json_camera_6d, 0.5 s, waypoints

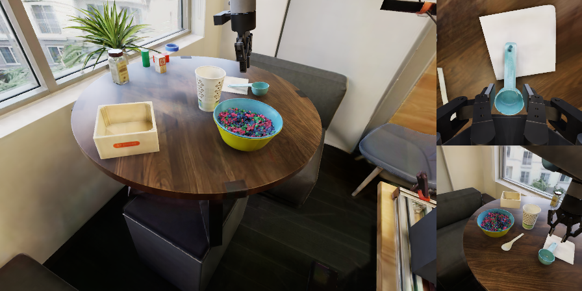R 89 -270 756, 11 79 60, 33 -59 73, 38. Camera 378, 9 -75 -65
{"arm": {"position": [0.089, -0.270, 0.756], "rotation": [-0.937, -0.121, 0.329, 0.334, -0.595, 0.731], "gripper": 0.038}}

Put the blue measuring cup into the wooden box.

{"arm": {"position": [0.098, -0.221, 0.795], "rotation": [-0.936, -0.120, 0.330, 0.334, -0.594, 0.732], "gripper": 0.038}}
